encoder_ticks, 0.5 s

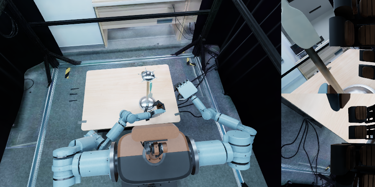R joints 128 -49 18 84 -88 -31 -54, 498 -277 163, 21 -8 -97, -98 -4 -21, 15, tips -73 -80 101, -70 -103 106, -49 -116 106, -14 -82 62, 5 -92 53. L joints -112 -105 -51 69 -35 -46 -39, 438 -64 122, 96 26 5, 27 -94 -21, 56, tips -75 73 109, -82 138 115, -59 151 113, -12 82 61, 8 91 52. Camera -108 49 1238, 50 -3 -87, -8 -100 -2
3505,1486,2249,3008,1046,1691,1430,15,-73,-80,101,-70,-103,106,-49,-116,106,-14,-82,62,5,-92,53,775,856,1469,2836,1652,1530,1605,56,-75,73,109,-82,138,115,-59,151,113,-12,82,61,8,91,52

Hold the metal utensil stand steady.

3505,1486,2249,3008,1046,1691,1430,16,-73,-80,101,-70,-102,106,-49,-116,106,-14,-82,62,5,-92,53,772,893,1473,3082,1631,1442,1539,53,-76,74,109,-81,137,115,-59,151,113,-12,82,61,8,92,53
